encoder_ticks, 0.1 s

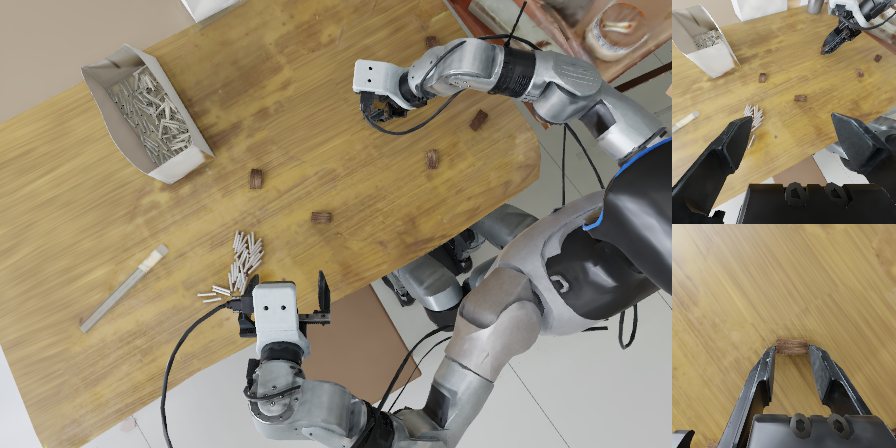R joints -97 -6 59 49 68 64 8, 365 90 18, 31 40 -86, 81 -59 1, 34. L joints 57 70 90 -4 -47 42 -81, 164 353 144, 70 -39 -60, -47 -88 2, 82. Camera 116 299 742, 14 -7 -99, -50 -87 -1
944,1979,2714,2606,2825,2776,2143,34,2696,2843,3069,2008,1518,2530,1126,82

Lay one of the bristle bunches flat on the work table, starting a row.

910,1967,2700,2593,2832,2797,2151,28,2696,2843,3069,2008,1518,2530,1126,82
